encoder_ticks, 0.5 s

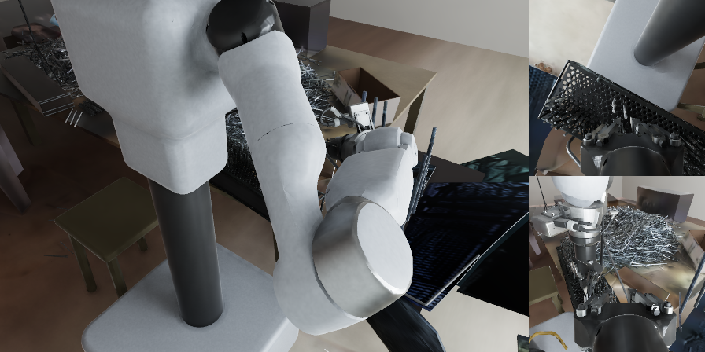R joints -121 43 61 129 27 -7 -46, 270 -177 780, 44 74 -51, 86 -51 2, 23. L joints -15 -74 77 -110 7 30 72, 251 -37 650, -8 1 -100, -41 91 5, 16. Camera -432 -549 1324, 63 46 -63, 60 -80 0
673,2533,2742,3519,2360,1969,1521,23,1877,1204,2924,798,2130,2392,2871,16

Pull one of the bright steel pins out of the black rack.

716,2480,2692,3482,2368,2003,1488,22,1838,1197,2926,783,2092,2403,2870,0
